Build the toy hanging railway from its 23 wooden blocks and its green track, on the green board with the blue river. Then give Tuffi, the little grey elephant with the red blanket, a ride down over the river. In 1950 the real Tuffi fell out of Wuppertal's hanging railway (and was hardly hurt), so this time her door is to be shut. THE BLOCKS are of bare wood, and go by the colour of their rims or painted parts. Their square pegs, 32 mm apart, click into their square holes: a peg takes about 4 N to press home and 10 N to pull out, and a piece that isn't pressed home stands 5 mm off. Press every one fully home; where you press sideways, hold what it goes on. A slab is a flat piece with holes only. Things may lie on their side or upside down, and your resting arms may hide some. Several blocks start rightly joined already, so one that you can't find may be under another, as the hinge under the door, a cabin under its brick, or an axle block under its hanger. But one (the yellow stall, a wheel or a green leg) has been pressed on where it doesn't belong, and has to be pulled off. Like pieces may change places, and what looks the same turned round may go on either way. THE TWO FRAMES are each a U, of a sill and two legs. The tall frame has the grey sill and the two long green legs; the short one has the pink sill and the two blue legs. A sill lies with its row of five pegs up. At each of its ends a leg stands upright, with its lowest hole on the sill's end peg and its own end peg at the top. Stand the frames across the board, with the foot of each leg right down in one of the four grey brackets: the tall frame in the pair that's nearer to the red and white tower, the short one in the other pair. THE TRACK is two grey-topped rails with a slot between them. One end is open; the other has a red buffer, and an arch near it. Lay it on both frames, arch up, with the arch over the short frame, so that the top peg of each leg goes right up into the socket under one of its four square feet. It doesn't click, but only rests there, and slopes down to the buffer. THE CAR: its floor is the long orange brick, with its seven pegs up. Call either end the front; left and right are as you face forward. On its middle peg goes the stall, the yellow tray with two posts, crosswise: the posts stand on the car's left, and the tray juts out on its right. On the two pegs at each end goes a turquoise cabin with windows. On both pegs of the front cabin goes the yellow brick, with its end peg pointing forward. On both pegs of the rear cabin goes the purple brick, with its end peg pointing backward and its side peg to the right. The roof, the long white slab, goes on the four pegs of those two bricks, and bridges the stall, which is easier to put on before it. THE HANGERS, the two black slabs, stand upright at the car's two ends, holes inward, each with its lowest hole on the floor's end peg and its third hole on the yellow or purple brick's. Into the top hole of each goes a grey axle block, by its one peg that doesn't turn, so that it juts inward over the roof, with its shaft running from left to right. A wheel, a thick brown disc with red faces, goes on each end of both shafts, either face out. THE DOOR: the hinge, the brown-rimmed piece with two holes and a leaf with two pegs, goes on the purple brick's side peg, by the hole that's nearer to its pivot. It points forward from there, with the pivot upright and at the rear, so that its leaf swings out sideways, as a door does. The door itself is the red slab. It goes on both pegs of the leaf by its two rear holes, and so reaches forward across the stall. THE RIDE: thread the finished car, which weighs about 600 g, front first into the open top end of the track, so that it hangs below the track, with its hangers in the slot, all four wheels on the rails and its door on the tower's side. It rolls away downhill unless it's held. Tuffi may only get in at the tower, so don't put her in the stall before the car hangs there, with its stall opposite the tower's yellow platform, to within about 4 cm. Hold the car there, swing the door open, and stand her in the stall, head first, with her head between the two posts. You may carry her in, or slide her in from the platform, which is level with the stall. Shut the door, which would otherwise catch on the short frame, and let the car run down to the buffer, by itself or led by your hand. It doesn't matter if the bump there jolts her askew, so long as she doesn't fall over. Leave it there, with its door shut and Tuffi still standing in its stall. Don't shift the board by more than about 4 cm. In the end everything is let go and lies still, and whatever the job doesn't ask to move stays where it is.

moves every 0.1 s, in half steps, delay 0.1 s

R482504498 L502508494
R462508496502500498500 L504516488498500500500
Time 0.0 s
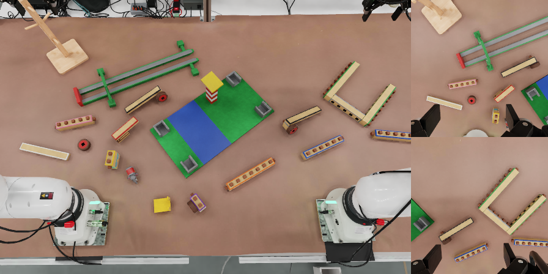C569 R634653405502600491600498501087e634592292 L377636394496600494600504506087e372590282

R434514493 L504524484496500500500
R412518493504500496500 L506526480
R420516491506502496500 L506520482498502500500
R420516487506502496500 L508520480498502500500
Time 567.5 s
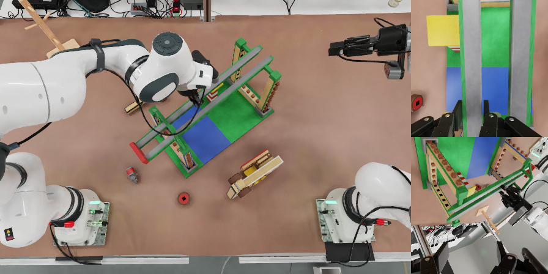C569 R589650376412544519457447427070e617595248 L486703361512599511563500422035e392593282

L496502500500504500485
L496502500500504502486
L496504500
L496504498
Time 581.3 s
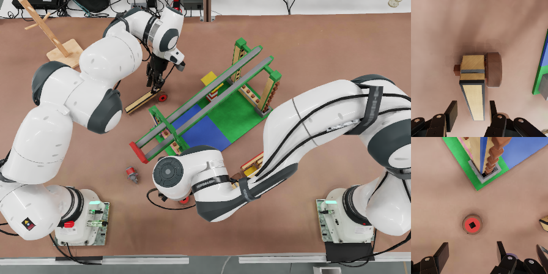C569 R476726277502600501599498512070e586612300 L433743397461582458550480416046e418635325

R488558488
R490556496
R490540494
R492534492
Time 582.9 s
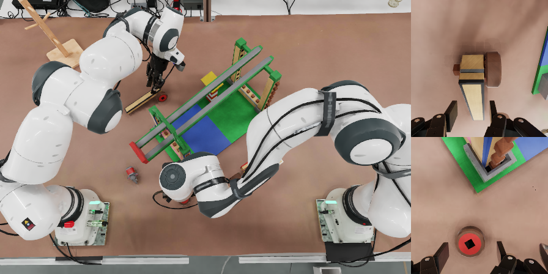C569 R476748279502600500599498513070e578621304 L433743397461582458550480416046e418635325

R488488488
R488488488
R488488490
R492488490
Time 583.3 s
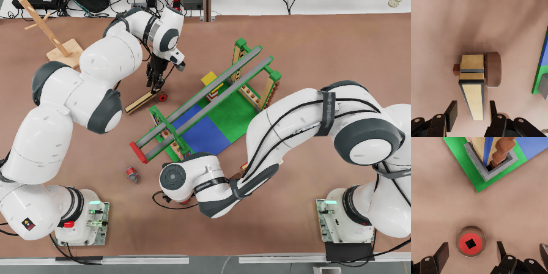C569 R475748278502600500599498513070e578621304 L433743397461582457550480416046e418635325

R496490494
R500492496
R502494498
R502496500
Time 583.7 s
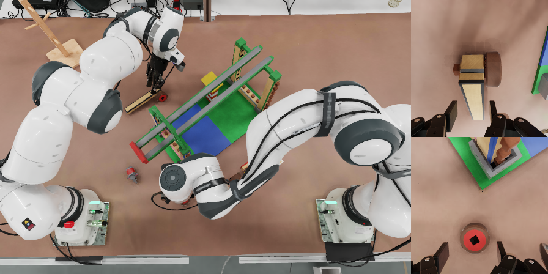C569 R474747277500600500599500513070e578621304 L433743397461582457550480416046e418635325

R504496502
R504496504
R504496504
R504496504
R504498504
R504498504
R504498502
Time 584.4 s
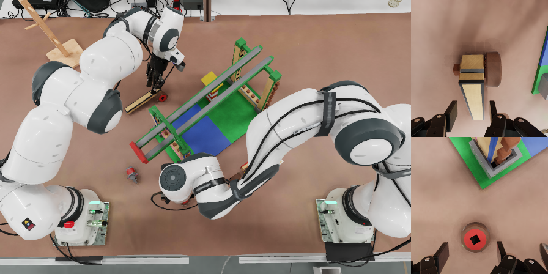C569 R474746277500600499599500512070e578621304 L433743397461582457550480416046e418635325

R504498500
R504498500
R504500500
R504500502
R506500502
R506506500 L500506498
R506512500 L498512498500500502500
R504518498 L498518496
R502522498 L496522494502502502500
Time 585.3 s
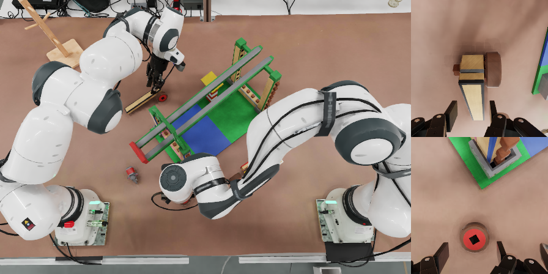C569 R475747277500600500599500513070e578621304 L433743397461582457550480416046e418636325

R500528498 L494524492
R496532498 L492526492
R494538498 L490528490
R490542494 L486528490
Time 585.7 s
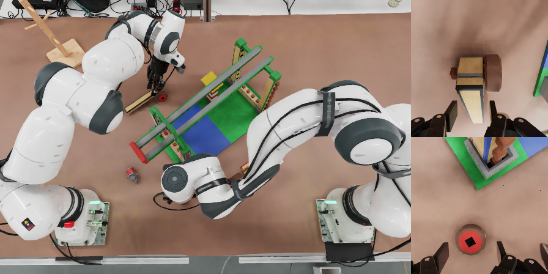C569 R476748278501600500599499513070e578621304 L432746396460581457550480416046e418636325

R488544492 L484528488
R486546488 L484526488
R486544488 L486522488
R484542488 L488518490
